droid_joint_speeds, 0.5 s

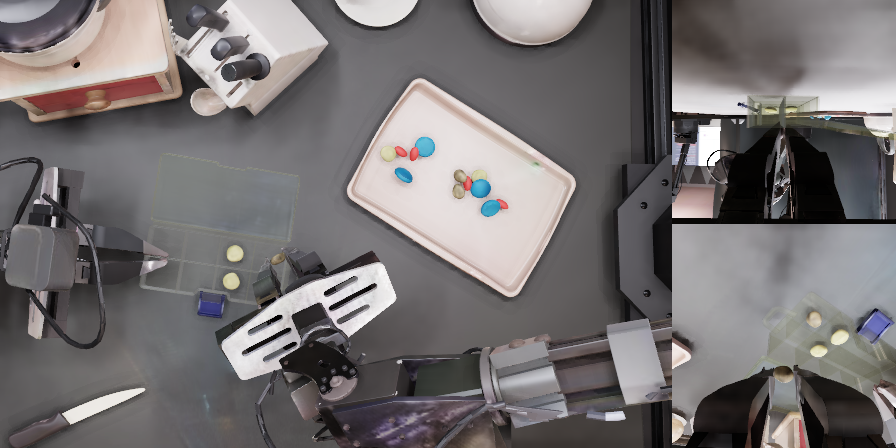R joints 15 26 5 -29 59 -87, -12 -5 55, 37 17 -91, -45 89 -1, 13. L joints 4 10 70 11 -54 -1, -4 114 36, -9 -90 -44, 99 -10 0, 1. Camera -2 19 702, 4 -12 -99, -1 -99 12

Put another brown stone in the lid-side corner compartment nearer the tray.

[0.00, 0.01, -0.01, 0.00, -0.01, -0.01, 1.00, 0.00, 0.02, 0.00, 0.00, -0.03, 0.00, 1.00]
